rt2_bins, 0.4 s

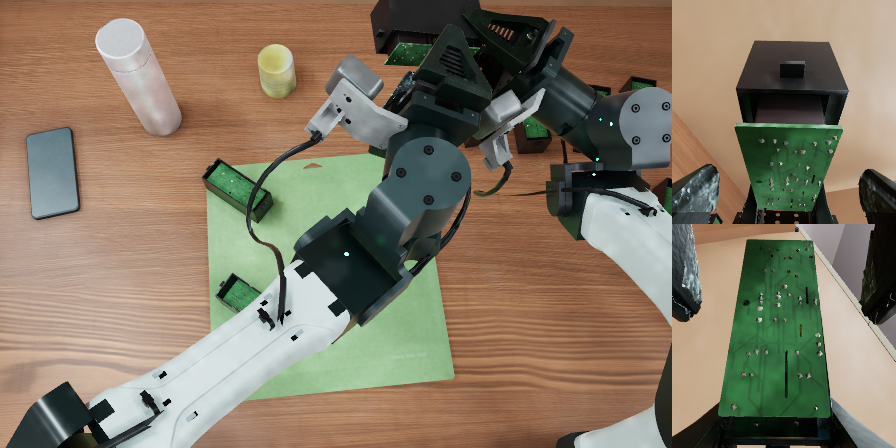R 431 -88 369, 49 82 30, -4 -32 95, 40. L 387 -51 380, 98 -19 -2, -4 -32 95, 68. Camera 45 49 863, 35 -1 -94, -2 -100 1

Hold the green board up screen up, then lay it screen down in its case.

0 128 128 128 128 128 128 176 128 128 128 128 128 128 72
